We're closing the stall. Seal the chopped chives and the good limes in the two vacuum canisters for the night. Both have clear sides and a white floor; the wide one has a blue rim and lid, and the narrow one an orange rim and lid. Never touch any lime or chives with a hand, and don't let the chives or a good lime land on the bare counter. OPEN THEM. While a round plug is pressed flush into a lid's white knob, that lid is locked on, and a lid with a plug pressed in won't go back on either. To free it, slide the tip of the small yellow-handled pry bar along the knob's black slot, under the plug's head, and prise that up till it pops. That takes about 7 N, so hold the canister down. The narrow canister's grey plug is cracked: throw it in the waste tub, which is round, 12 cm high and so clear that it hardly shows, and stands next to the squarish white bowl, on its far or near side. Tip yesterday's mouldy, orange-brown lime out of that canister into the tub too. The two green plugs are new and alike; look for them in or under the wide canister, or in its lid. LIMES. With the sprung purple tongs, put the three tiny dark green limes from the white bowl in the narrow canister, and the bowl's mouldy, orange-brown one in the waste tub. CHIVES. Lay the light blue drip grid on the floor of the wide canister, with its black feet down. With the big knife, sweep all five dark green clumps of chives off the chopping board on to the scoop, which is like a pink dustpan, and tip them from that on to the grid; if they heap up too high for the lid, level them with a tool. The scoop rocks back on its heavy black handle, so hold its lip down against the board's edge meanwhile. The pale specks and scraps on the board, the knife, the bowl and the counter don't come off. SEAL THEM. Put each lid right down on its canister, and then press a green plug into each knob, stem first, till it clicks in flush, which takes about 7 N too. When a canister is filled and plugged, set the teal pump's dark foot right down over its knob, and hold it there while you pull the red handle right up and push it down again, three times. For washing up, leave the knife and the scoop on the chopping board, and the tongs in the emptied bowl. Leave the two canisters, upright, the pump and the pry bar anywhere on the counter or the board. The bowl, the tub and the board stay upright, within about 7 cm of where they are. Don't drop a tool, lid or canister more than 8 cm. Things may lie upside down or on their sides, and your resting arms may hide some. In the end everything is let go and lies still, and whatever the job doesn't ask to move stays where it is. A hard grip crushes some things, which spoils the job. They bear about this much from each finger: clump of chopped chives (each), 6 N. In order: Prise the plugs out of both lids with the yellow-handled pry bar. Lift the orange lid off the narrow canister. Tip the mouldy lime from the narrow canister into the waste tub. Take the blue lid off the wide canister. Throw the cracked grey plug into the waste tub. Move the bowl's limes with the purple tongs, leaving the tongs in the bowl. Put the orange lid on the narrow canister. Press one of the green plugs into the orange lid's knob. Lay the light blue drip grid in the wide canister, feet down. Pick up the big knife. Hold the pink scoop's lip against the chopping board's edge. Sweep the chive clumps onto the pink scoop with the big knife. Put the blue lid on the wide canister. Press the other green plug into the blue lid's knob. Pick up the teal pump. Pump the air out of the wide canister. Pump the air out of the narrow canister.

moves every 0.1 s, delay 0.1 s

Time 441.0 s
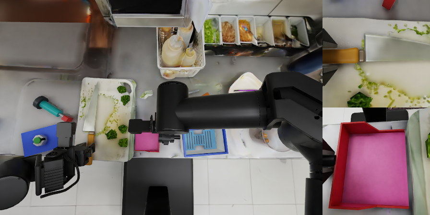C582 R509672240500597474504526597018e569571248 L430671232500598522600501496028e369569184

R499499500500501499490 L501502483499502500500
L501502480499503500500
R498500500 L501501481
L501501480498502500500
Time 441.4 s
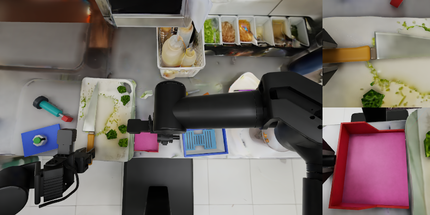C582 R509672239501597474505526597018e568571248 L430671227501598522600501493028e369566183

L502501481499503500500
R499500500 L501502482499503500500
R499500500500500499490 L501502483
R499501500 L501502483499502499500
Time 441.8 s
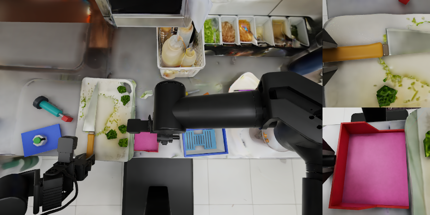C582 R509672240501597474505526596018e567571248 L430671221501598522599501490028e368564181

L502502482499503499500
R499501500 L501503481498502500500
R499502500 L501503482498502500500
L501503482497502500500
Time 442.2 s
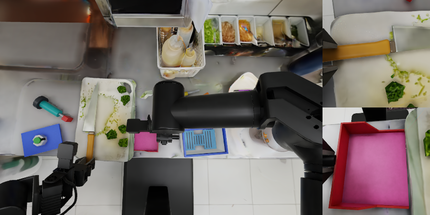C582 R509672240502597474505526596018e567571248 L431671218502597523599501486028e368562180

L501504482497502500500
L501503486
R499501500 L501502487
L501501489499501500500
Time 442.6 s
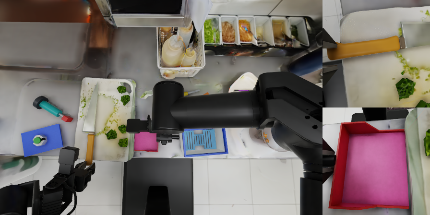C582 R509672240502597474505526596018e567571248 L431671213502598522599501484028e368561180

R499501499 L502501490
L502501491499502499500
R499501500 L501501491
L500501492
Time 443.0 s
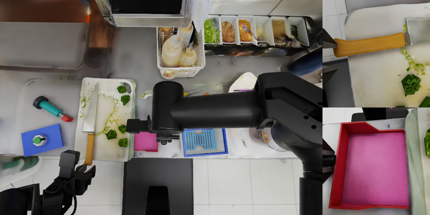C582 R508673240502597474505526596018e566572248 L431672210503598522598501482028e368560179

L501501492
L501501492499501500500
L501503494
L501504496
